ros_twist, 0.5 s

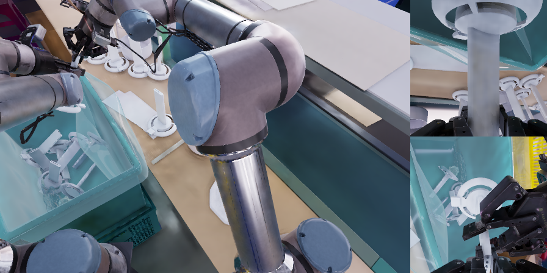R 571 362 282, -4 65 -75, -29 72 64, 11. L 562 378 244, 67 -31 -67, 53 84 13, 41. Camera -112 13 749, 60 -6 -79, -6 -100 4

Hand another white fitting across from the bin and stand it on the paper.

right_twist: {linear: {x: 0.001, y: 0.000, z: 0.000}, angular: {x: 0.00, y: -0.01, z: 0.00}}
right_gripper: {position: 0.000}
left_twist: {linear: {x: 0.000, y: 0.000, z: 0.000}, angular: {x: 0.00, y: 0.00, z: 0.00}}
left_gripper: {position: 0.001}
